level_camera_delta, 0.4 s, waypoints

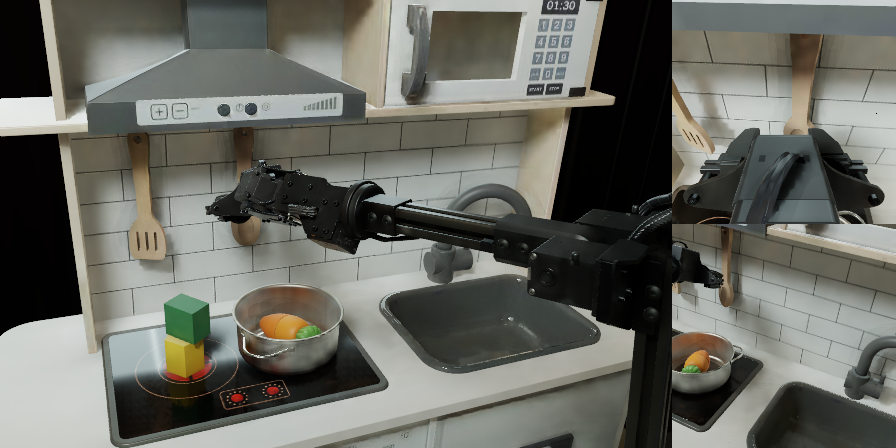R -91 262 653, -40 39 83, 90 1 44, 37. Camera 418, 1 39 92, 100 -4 0

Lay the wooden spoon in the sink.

R506497510506507504499
